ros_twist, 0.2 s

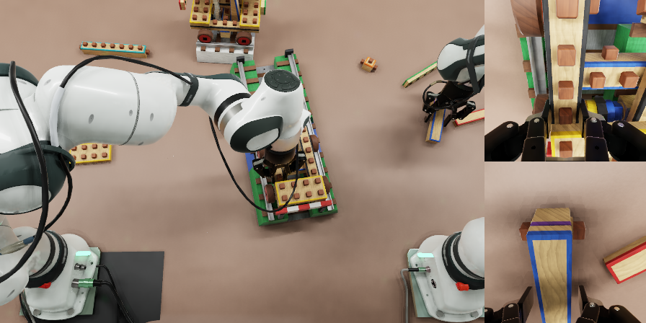R 425 -582 23, -27 7 -96, -28 -96 1, 56. L 205 -71 121, -23 -6 -97, 17 -98 2, 32. Camera -93 19 1035, 35 1 -94, 0 -100 -1

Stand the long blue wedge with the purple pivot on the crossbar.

right_twist: {linear: {x: 0.001, y: -0.001, z: 0.002}, angular: {x: 0.00, y: 0.00, z: 0.00}}
right_gripper: {position: 0.056}
left_twist: {linear: {x: 0.000, y: 0.000, z: 0.000}, angular: {x: 0.00, y: 0.00, z: 0.00}}
left_gripper: {position: 0.000}
